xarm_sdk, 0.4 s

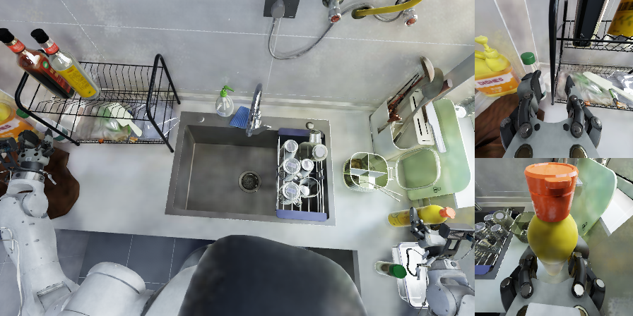R 428 -495 169, 95 22 -22, 23 -97 0, 55. L 317 758 205, 92 38 -8, 39 -92 0, 43. Camera 185 38 931, 31 9 -95, 28 -96 0
right.set_servo_cartesian([428.3, -494.6, 169.2, -178.9, -77.4, 12.1])
right.set_gripper_position(389)
left.set_servo_cartesian([317.0, 758.1, 205.5, -179.1, -85.6, 21.7])
left.set_gripper_position(305)

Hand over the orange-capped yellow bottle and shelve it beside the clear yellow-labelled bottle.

right.set_servo_cartesian([429.2, -494.7, 181.7, -180.2, -77.8, 13.3])
right.set_gripper_position(105)
left.set_servo_cartesian([317.1, 757.9, 205.5, -179.6, -85.6, 22.2])
left.set_gripper_position(308)
